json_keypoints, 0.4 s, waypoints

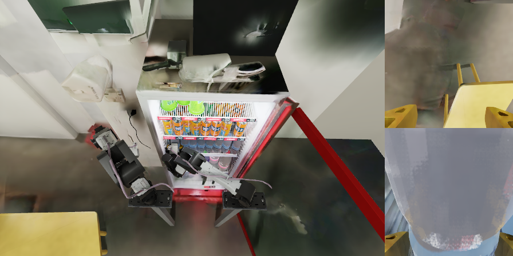R 389 150 290, 98 -2 -22, -1 -100 2, 63. L 172 390 527, -2 -1 -100, -95 -31 2, 51. Camera -196 24 1419, 55 1 -84, 2 -100 0
{"right": {"points": [271.5, 152.7, 316.1, 389.3, 191.7, 289.3, 388.1, 109.2, 291.3]}, "left": {"points": [174.0, 391.0, 647.4, 138.1, 379.4, 528.1, 205.7, 401.2, 526.8]}}

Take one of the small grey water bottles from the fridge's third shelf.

{"right": {"points": [272.0, 151.7, 316.1, 389.5, 169.6, 289.7, 388.9, 128.6, 290.7]}, "left": {"points": [174.1, 391.1, 647.6, 138.5, 379.6, 528.3, 205.4, 401.2, 526.9]}}
